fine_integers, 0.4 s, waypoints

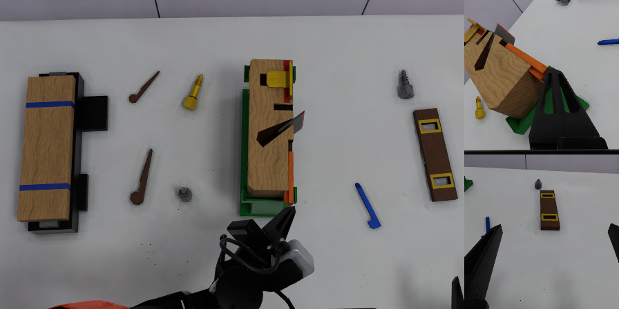R 124 -321 126, 100 5 -2, 5 -100 4, 94. L 226 -29 154, 77 -57 -29, -63 -61 -48, 0. Camera 75 57 913, 30 0 -95, -2 -100 0
12415,-32111,12597,-22342,-962,-22012,9380,22579,-2881,15391,20585,-13621,18313,0

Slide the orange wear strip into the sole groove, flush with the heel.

12415,-32111,12597,-22342,-962,-22012,9380,23928,-2930,15281,20588,-13612,18330,0
